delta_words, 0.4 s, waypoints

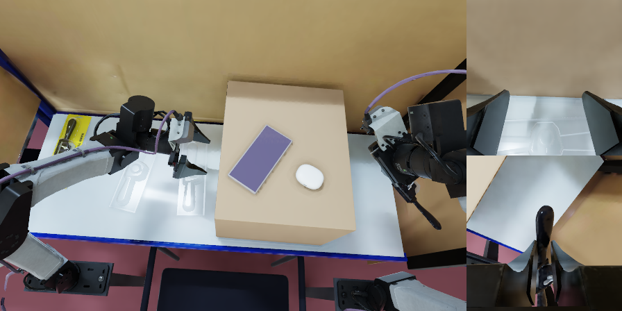R 362 607 242, -3 88 47, 79 -27 55, 16. L -56 711 314, 96 28 -5, -5 -1 -100, 86. Camera 860, 2 91 40, 100 -3 0

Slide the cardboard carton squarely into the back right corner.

R right 3 up 49 near 12 tipaway 2 ccw 11 tipright 6 close 16 L right 13 down 1 tipaway 0 open 1
